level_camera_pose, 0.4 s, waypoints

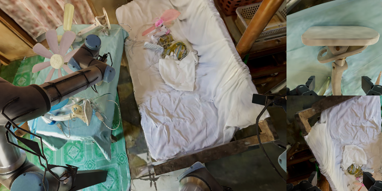R 362 525 194, 3 89 46, -99 -2 11, 88. L -398 913 589, -40 90 16, -38 0 -92, 87. Camera 1027, -6 92 38, 100 6 0
R591631298503589546401498511088 L400728397460590516462500408087

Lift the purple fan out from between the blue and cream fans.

L399731398460590516462500407062
